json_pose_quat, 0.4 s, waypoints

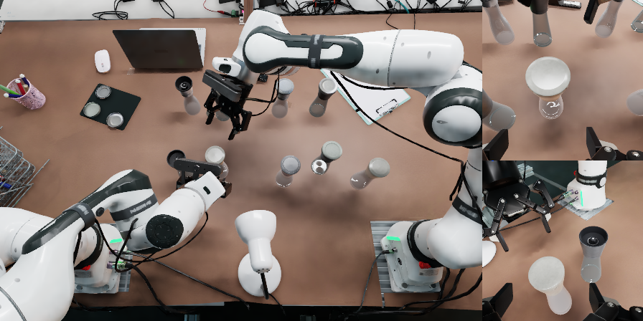R 317 103 241, -64 42 -65, 63 76 -14, 89. L 183 132 192, 52 -13 -84, -18 -98 4, 89. Camera -44 18 1044, 32 2 -95, -1 -100 -2
{"right": {"position": [0.317, 0.103, 0.241], "rotation": [0.411, -0.336, -0.843, -0.083], "gripper": 0.089}, "left": {"position": [0.183, 0.132, 0.192], "rotation": [0.044, 0.956, -0.082, 0.278], "gripper": 0.089}}

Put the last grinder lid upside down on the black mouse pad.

{"right": {"position": [0.305, 0.094, 0.229], "rotation": [0.385, -0.296, -0.868, -0.103]}, "left": {"position": [0.187, 0.143, 0.159], "rotation": [0.035, 0.917, -0.085, 0.389]}}
